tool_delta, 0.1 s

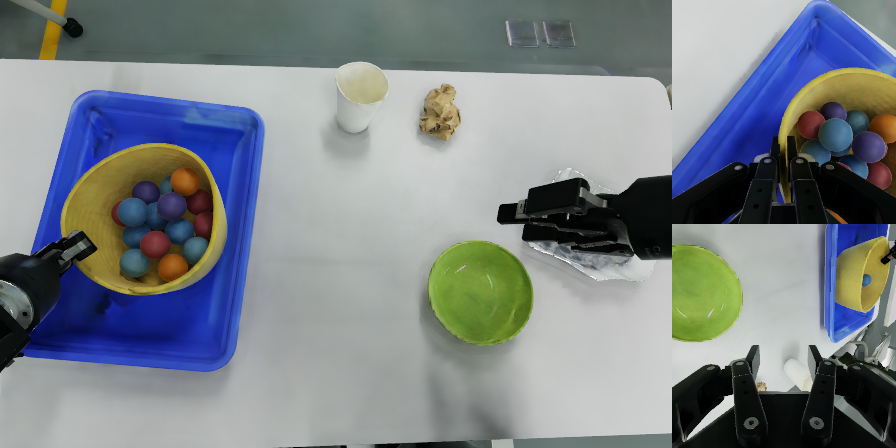R 239 483 160, -59 78 20, -77 -62 17, 51. L -285 612 163, -2 79 61, 84 -32 43, 8. Camera 714, 8 95 30, 100 -8 0

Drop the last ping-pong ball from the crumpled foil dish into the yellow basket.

R500500500500500500501 L500500500500500500492
